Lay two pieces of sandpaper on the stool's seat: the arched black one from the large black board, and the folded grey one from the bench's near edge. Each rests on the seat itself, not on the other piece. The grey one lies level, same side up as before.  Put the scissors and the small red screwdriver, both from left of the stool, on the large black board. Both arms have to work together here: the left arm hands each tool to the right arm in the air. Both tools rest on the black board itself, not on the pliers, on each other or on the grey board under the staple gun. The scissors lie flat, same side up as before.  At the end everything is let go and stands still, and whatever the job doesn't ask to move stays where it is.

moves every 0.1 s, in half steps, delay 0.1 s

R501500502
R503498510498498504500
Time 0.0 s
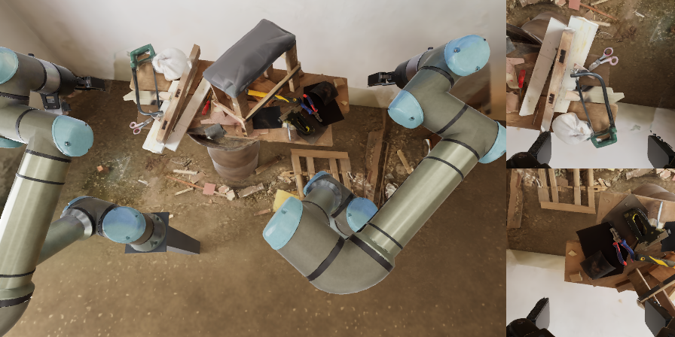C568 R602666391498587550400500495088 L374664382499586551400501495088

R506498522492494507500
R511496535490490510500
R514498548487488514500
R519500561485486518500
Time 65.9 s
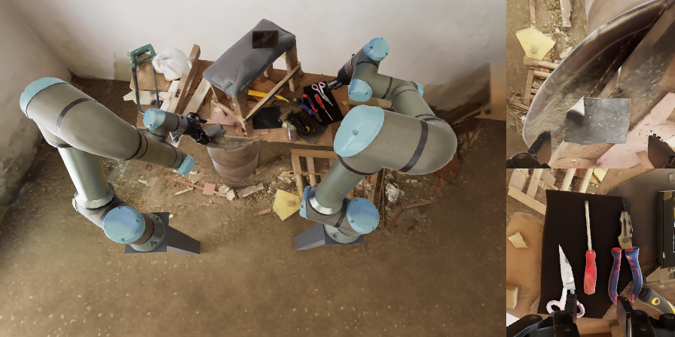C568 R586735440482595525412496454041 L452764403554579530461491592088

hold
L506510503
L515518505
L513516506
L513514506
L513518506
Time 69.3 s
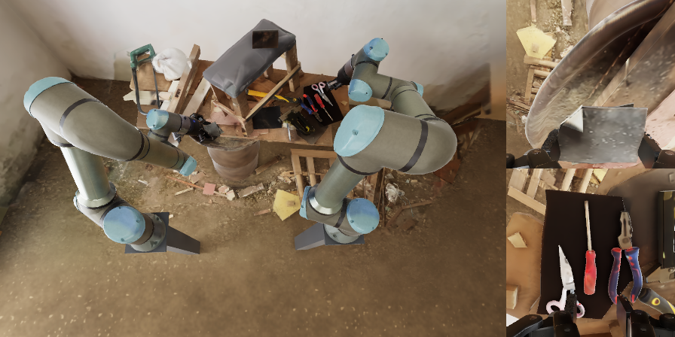C568 R586736440482595525412496454041 L454764402554579530461491592073

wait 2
L501492502
L501476506
L500450512
L497424515499496498490
L494402513
L489384509499492498490
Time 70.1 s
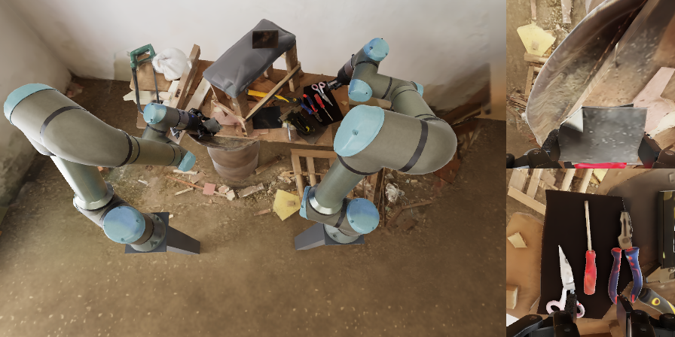C568 R586736440482595525412496454041 L454755404553579531460492591073

L483372503499494498490
L476364495499492498490
L470360485499494498490
L466362473499492498490
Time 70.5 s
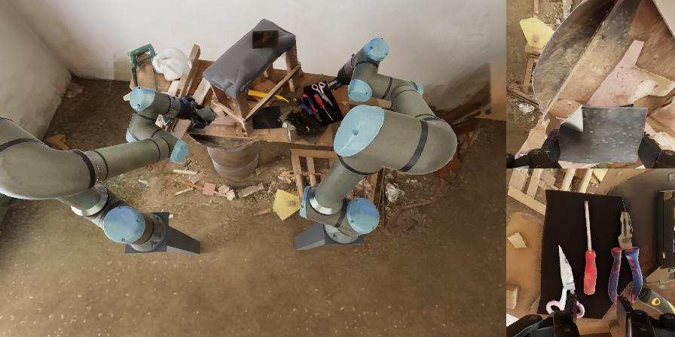C568 R586736440482595525412496454041 L451731404553579532456493589073

L462374466499492498490
L462388462500494500490
L465408463500496500490
L470430469
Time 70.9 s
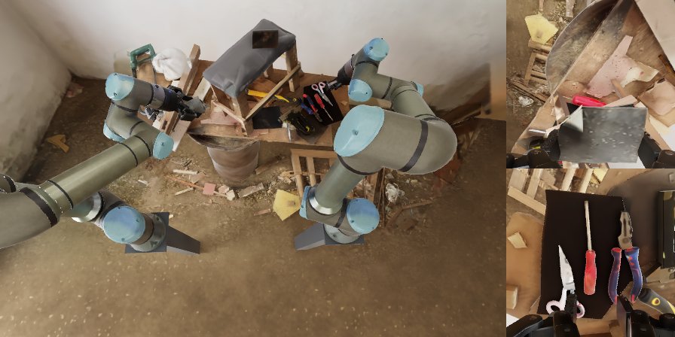C568 R586736440482595525412496454041 L444709398552579534452494588073

L479458480
L491480492
L499494498
hold
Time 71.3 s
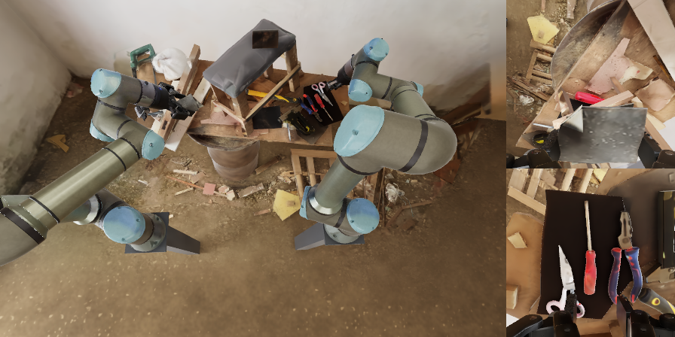C568 R586736440482595525412496454041 L441702394552579534451494587073

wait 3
L507492512499496498490
L529476543497494499490
L563456586497490499490
L596444622496486500490
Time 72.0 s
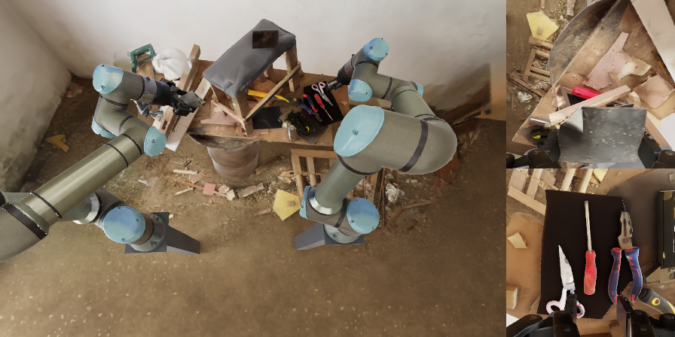C568 R586736440482595525412496454041 L444699399551578535449495586073

L621444645496482498490
L635450653494482497490
L638464647495484496490
L631478630495484496490
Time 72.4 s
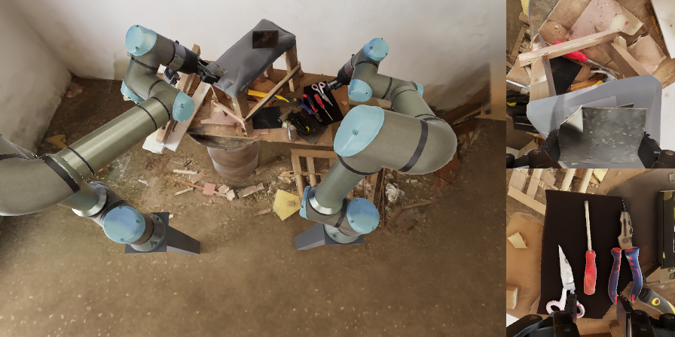C568 R586736440482595525412496454041 L466688425549579538440498580073

L609492601496486498490
L571498563497490499490
L529502527
L506504506
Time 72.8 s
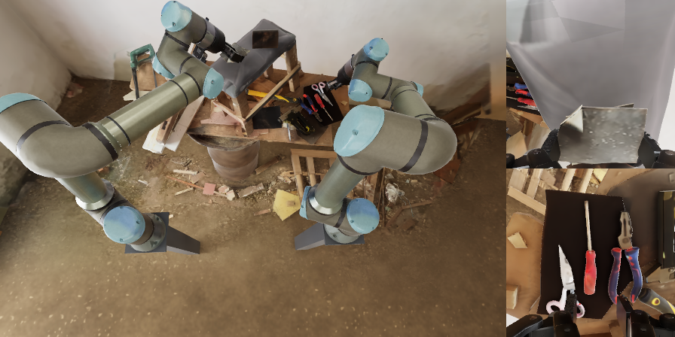C568 R586736440482595525412496454041 L484686442547579540434501575073

hold
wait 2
L500512500
L500522500
L500530500
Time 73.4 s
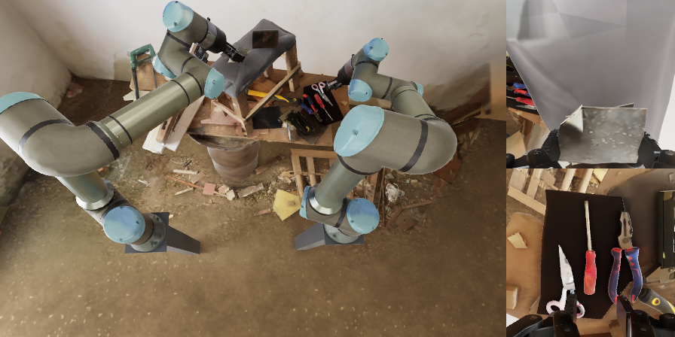C568 R586736440482595525412496454041 L485687442547579540434501575073

L500530500
L500526500
L500524500
L500518500
